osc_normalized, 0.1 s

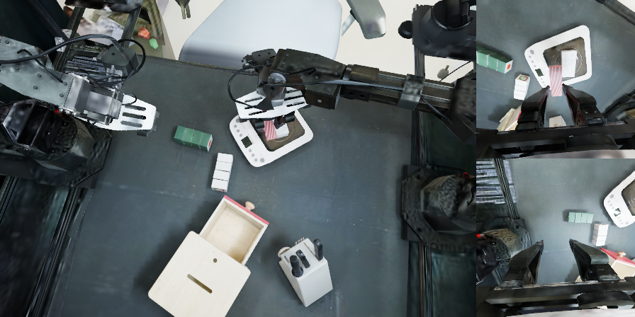R -38 -261 166, -25 0 -97, 5 100 -1, 54. L -103 23 114, 0 1 -100, -39 92 1, 24. Camera 178 -6 745, -29 -4 -96, -16 99 0

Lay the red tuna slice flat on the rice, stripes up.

[0.000, 0.000, 0.000, 0.000, 0.000, 0.000, -0.65, -0.031, 0.028, -0.022, 0.000, 0.000, 0.000, 0.57]
